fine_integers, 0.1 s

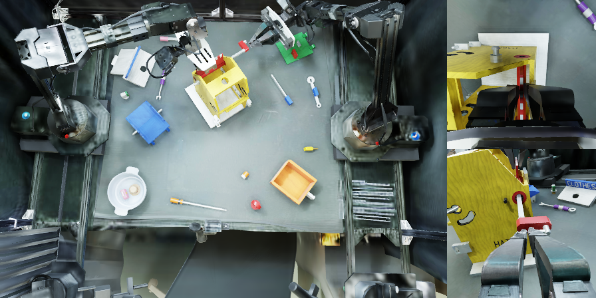R 254 -99 136, -55 84 0, 83 54 -15, 0. L 151 53 179, -13 -6 -99, 82 56 -14, 3. Camera -267 -11 1064, 19 0 -98, 2 -100 1
25450,-9856,13586,-8691,-13525,-6587,0,15068,5305,17946,-14258,-27004,1698,334

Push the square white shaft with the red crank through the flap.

24888,-9088,13887,-8636,-13591,-6635,0,15072,5312,17947,-14268,-27008,1683,0
